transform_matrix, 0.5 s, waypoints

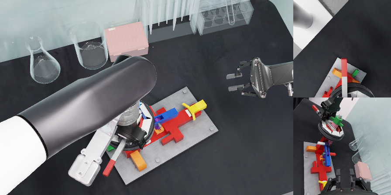R 483 -203 247, 19 93 -32, 85 1 53, 19. L 420 58 212, -1 3 -100, 65 76 2, 11. Camera 93 86 1089, 42 -10 -90, -23 -97 0
right matrix: -0.493 0.849 0.191 0.483 0.374 0.009 0.928 -0.203 0.786 0.529 -0.322 0.247; gripper: 0.019
left matrix: -0.760 0.650 -0.010 0.420 0.649 0.760 0.032 0.058 0.028 0.018 -0.999 0.212; gripper: 0.011

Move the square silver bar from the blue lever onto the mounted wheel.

right matrix: -0.490 0.850 0.192 0.483 0.374 0.006 0.927 -0.203 0.787 0.527 -0.321 0.247
left matrix: -0.468 0.883 -0.013 0.427 0.883 0.468 0.036 0.074 0.038 0.006 -0.999 0.212; gripper: 0.000
